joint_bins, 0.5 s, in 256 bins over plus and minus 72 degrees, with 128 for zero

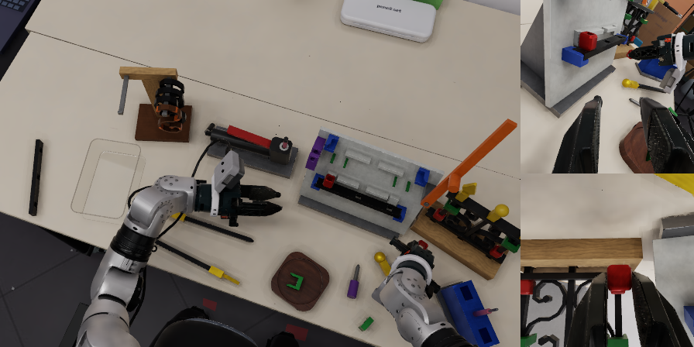R joints -82 -78 101 -16 -54 5 48, 343 -244 56, 64 -22 -73, 32 95 -1, 18. L joints -35 26 -2 3 -39 52 -51, 326 26 110, 32 -93 -16, -79 -36 50, 29. Camera 75 -34 922, 34 12 -93, 32 -95 0

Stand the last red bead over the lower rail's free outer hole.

93 143 118 155 167 68 141 13 128 128 128 128 128 128 128 91
